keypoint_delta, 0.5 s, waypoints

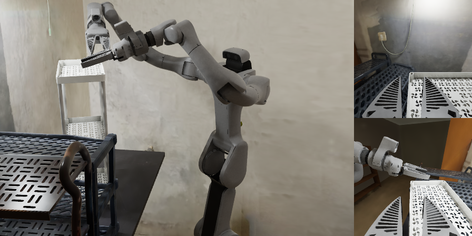R -318 337 1709, 19 38 -90, -98 0 -21, 54. L -338 340 1528, -93 31 -20, -21 0 98, 54. Base. Camera 969, 0 34 94, 100 0 0

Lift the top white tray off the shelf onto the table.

R503500498495499499503498500 L500503500501501494499501503 B505498503
